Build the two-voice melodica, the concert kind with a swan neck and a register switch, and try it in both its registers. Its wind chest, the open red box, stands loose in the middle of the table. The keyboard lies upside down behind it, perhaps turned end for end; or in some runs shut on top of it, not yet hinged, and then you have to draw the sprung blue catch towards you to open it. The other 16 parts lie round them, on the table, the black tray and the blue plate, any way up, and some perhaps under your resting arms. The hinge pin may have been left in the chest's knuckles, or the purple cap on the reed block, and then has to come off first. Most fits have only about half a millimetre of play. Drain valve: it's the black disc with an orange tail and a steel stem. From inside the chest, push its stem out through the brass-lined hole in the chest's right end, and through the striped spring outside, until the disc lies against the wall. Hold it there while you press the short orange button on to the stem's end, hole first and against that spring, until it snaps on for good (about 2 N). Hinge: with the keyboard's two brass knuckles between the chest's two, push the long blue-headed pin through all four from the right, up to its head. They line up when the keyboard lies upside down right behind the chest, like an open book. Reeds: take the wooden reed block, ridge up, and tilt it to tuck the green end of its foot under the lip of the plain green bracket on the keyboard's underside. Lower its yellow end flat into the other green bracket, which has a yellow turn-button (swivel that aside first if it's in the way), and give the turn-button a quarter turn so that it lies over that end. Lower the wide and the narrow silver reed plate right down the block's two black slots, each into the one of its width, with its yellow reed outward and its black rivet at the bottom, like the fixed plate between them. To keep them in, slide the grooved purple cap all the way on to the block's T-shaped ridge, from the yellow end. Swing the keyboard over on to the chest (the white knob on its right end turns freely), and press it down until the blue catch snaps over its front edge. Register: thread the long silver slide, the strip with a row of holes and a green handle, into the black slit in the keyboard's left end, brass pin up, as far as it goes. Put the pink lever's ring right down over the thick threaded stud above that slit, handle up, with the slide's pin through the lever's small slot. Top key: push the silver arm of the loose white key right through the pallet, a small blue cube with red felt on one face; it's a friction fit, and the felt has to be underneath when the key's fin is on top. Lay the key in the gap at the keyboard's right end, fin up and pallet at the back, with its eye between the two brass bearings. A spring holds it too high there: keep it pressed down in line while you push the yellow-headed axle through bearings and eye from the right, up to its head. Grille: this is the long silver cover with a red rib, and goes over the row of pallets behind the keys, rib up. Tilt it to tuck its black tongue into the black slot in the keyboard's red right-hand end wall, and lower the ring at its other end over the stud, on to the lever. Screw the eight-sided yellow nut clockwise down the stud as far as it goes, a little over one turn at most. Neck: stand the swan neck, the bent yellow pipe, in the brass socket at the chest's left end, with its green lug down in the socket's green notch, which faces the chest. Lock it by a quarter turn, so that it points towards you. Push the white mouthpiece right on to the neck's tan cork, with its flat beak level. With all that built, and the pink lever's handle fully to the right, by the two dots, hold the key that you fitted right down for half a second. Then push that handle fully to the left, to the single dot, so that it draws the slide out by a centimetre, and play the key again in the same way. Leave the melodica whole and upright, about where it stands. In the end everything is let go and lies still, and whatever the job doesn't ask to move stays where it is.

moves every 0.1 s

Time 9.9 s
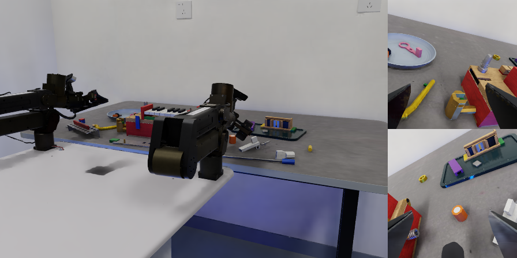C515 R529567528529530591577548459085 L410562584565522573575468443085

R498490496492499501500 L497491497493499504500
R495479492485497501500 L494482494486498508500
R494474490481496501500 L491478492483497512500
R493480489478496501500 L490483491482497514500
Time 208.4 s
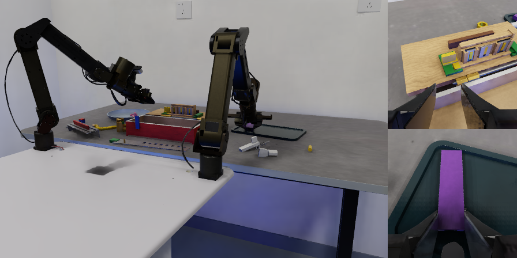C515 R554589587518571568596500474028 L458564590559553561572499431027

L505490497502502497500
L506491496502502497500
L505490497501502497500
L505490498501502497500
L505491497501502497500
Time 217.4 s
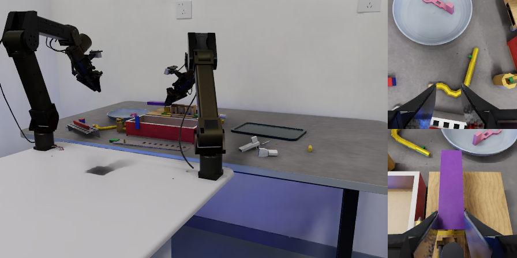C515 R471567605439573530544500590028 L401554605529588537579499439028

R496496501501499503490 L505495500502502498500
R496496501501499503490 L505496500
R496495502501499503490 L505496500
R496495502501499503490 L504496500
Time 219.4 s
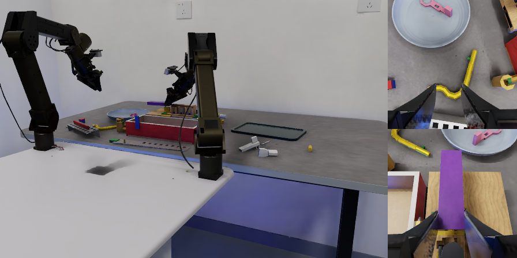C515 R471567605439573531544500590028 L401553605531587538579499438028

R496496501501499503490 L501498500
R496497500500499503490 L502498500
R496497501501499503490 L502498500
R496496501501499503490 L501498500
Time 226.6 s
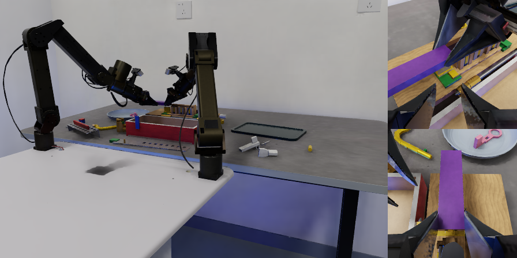C515 R471567605436571530543500590028 L461567596575551542550498413028

R497497501501499503490
R497496501501499503490
R497495502501499503490
R497495502501499503490
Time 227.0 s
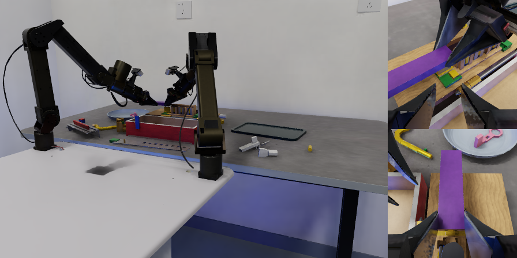C515 R471567605436571530543500590028 L461567596575551542550498413028

R497496501501499503490
R497497500500499503490
R497497501501499503490
R497496501501499503490
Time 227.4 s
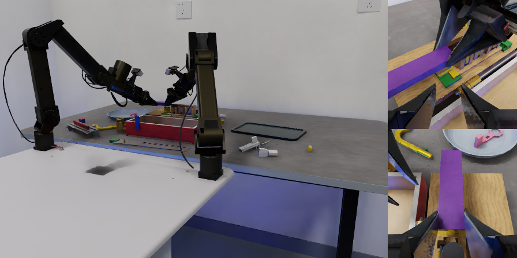C515 R471567604436571530543501590028 L461567596575551542550498413028

R497496502501499503490
R497495502501499503490
R497496501501499503490
R497497501500499503490
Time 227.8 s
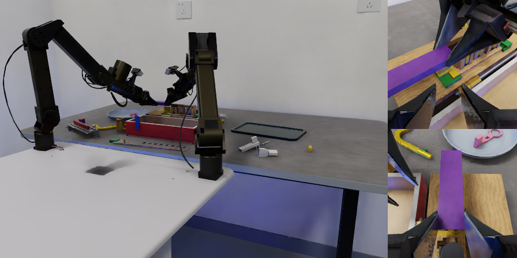C515 R471567605436571530543500590028 L461567596575551542550498413028

R497497501501499503490
R497497501501499503490
R497497501501499503490
R497495502501499503490
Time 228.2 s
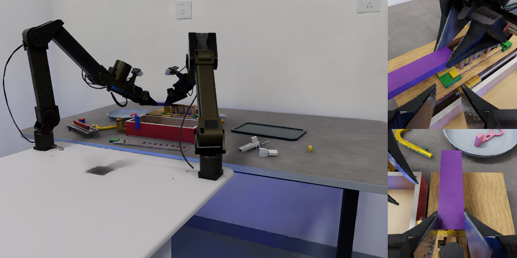C515 R471567604436571530543501590028 L461567596575551542550498413028

R497495502501499503490
R497495502501499503490
R497497501501499503490
R497497501501499503490
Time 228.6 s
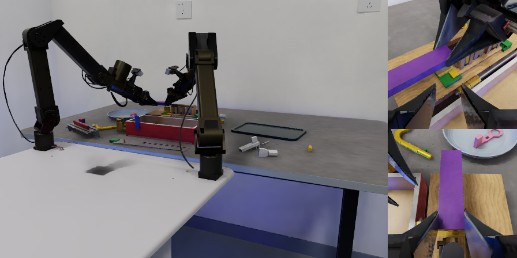C515 R471567605436571530543501590028 L461567596575551542550498413028

R497497501501499503490
R497496502501499503490
R497495502501499503490
R497495501501499503490
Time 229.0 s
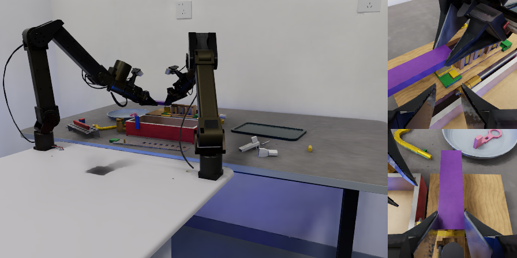C515 R471567605436571530543500590028 L461567596575551542550498413028

R497497500501499503490
R497497501501499503490
R497495502501499503490
R497494502502499503490
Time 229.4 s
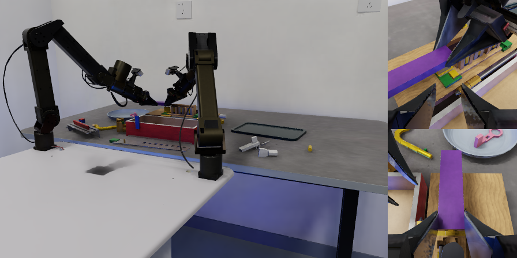C515 R471567604436571530543501590028 L461567596575551542550498413028

R497496501501499503490
R497495502501499503490
R497494502501499503490
R497496501501499503490
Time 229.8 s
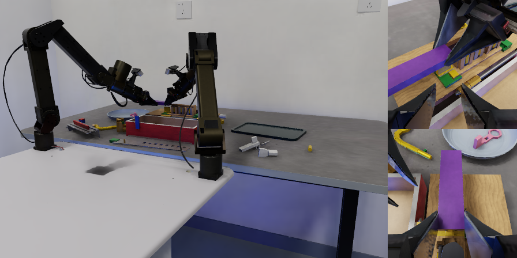C515 R471567605436571530543500590028 L461567596575551542550498413028

R497498500500499503490
R497497501501499503490
R497496501501499503490
R497496502501499503490
R497495502501499503490
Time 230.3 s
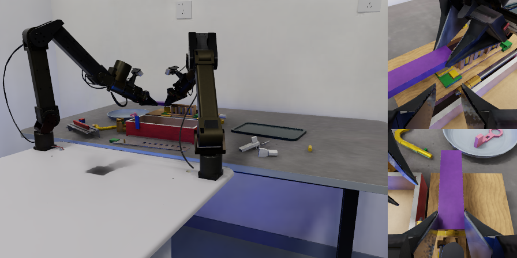C515 R471567605436571530543500590028 L461567596575551542550498413028

R497496501501499503490
R497497501501499503490
R497497501501499503490
R497495502501499503490
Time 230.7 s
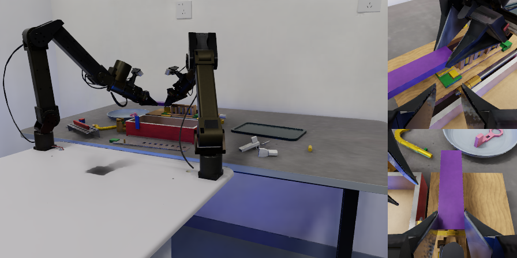C515 R471567604436571530543501590028 L461567596575551542550498413028

R497495502501499503490
R497496501501499503490
R497497501501499503490
R497497501501499503490
